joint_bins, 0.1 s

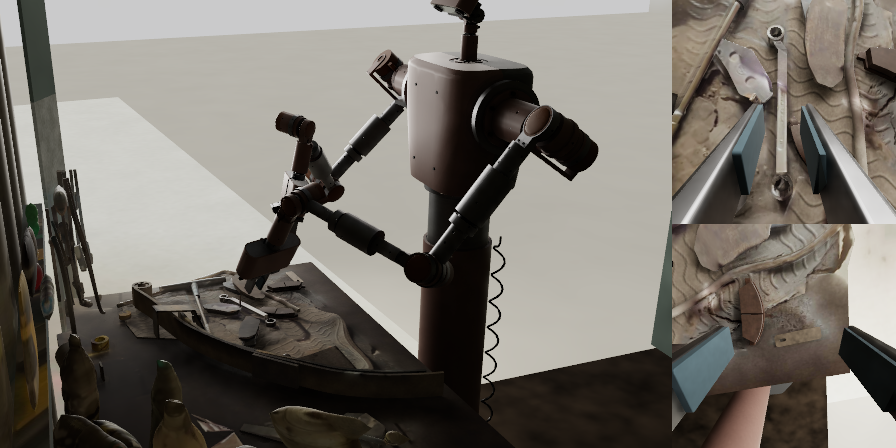R joints 133 -83 -117 -105 23 129 42, 395 -216 133, 21 -2 -98, -11 -99 0, 75. L joints -125 -96 147 -79 -32 72 10, 534 -36 83, 18 -50 -85, -94 -35 0, 24. Camera 956 1670 880, -33 -88 -34, -94 35 0

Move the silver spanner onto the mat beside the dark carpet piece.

128 128 128 128 128 128 128 246 129 125 129 138 130 121 131 78
